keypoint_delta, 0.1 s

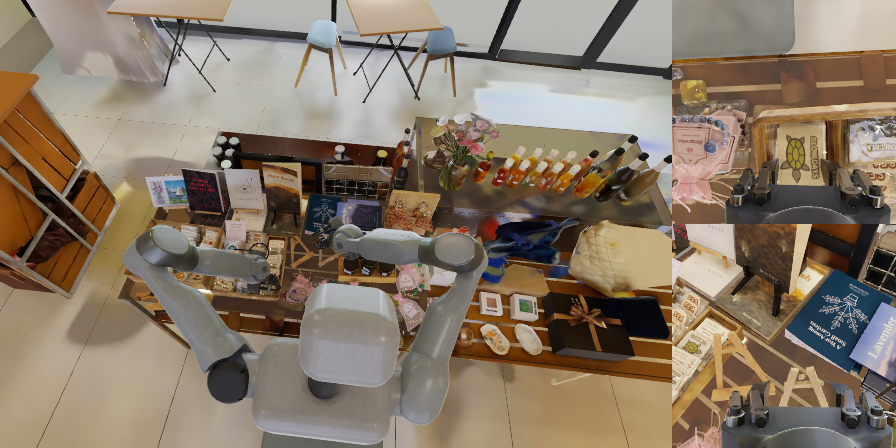R -14 1221 690, -27 84 47, 87 1 49, 61. L -233 1344 555, 3 98 19, -99 0 14, 47. Camera 1395, 2 85 53, 100 -3 0

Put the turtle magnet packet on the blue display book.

R499496501501499504501498504 L500486498506501499493501501
